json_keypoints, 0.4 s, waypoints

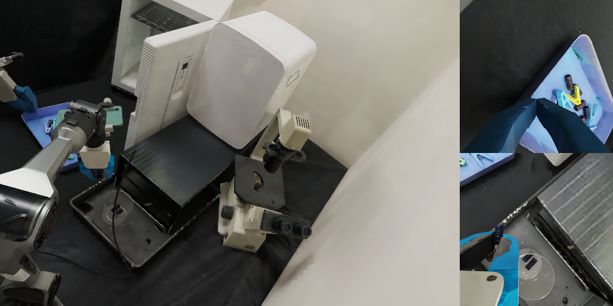R 293 -119 119, 26 15 -95, 76 -63 12, 11. L 329 276 47, 46 -37 -81, 53 -61 59, 0. Camera -109 -565 900, 71 23 -67, 57 -75 35
{"right": {"points": [261.3, -136.1, 233.0, 281.2, -108.9, 116.8, 304.8, -128.5, 120.4]}, "left": {"points": [273.6, 320.7, 144.0, 334.1, 269.9, 53.1, 323.5, 282.1, 41.4]}}

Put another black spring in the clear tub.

{"right": {"points": [258.7, -201.0, 229.2, 285.4, -181.1, 113.5, 292.2, -200.0, 113.6]}, "left": {"points": [272.9, 320.6, 142.2, 332.8, 271.4, 50.1, 322.1, 283.8, 38.6]}}
